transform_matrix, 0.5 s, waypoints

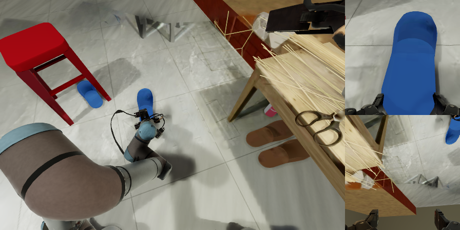R 433 -200 701, 84 0 -54, 0 100 1, 88. L 608 194 15, 58 20 -79, 32 -95 0, 78. Camera 159 9 857, 51 3 -86, 1 -100 -3
right matrix: -0.540 0.002 0.841 0.433 0.006 1.000 0.002 -0.200 -0.841 0.006 -0.540 0.701; gripper: 0.088
left matrix: 0.749 0.318 0.581 0.608 0.250 -0.948 0.197 0.194 0.614 -0.002 -0.790 0.015; gripper: 0.078

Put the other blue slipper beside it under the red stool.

right matrix: -0.539 0.002 0.842 0.434 0.006 1.000 0.002 -0.200 -0.842 0.006 -0.539 0.701
left matrix: 0.456 0.804 0.382 0.521 0.614 -0.595 0.519 0.285 0.644 -0.002 -0.765 0.114; gripper: 0.058
